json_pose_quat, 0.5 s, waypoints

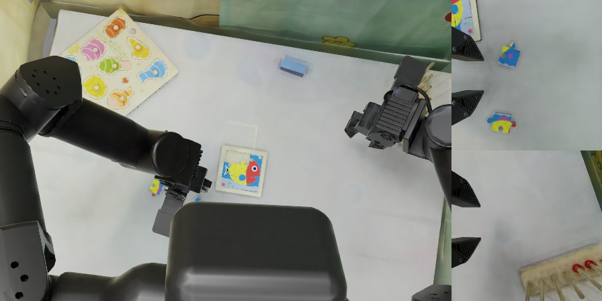R 365 -251 122, 0 0 -100, -34 -94 0, 41. L 221 116 43, 0 -1 -100, 18 98 -1, 40. Camera 107 19 1331, 15 2 -99, 13 -99 0
{"right": {"position": [0.365, -0.251, 0.122], "rotation": [0.001, -0.985, 0.174, 0.002], "gripper": 0.041}, "left": {"position": [0.221, 0.116, 0.043], "rotation": [0.000, -0.089, -0.996, 0.005], "gripper": 0.040}}

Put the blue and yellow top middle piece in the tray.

{"right": {"rotation": [0.000, -0.985, 0.174, 0.001], "gripper": 0.042}, "left": {"position": [0.205, 0.194, 0.023], "rotation": [0.001, -0.137, -0.991, 0.001], "gripper": 0.042}}
